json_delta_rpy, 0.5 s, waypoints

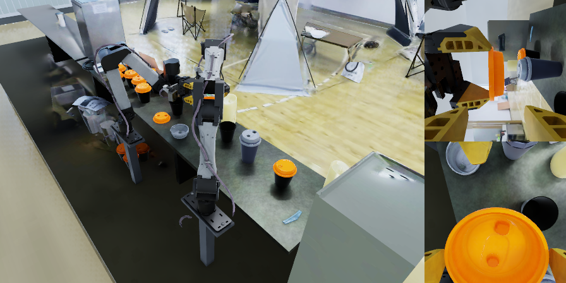R 246 -28 242, 3 24 -97, 98 -18 -2, 88. L 244 68 225, -5 -100 0, -2 0 -100, 50. Camera -426 -849 852, 51 60 -62, 77 -64 0

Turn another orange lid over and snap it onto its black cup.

{"right": {"rotation": {"roll": -0.1, "pitch": 0.0, "yaw": -0.1}, "grip": 0.91}, "left": {"position": {"x": 3.7, "y": -65.2, "z": -0.3}, "rotation": {"roll": 0.2, "pitch": -0.5, "yaw": 1.1}, "grip": 0.42}}
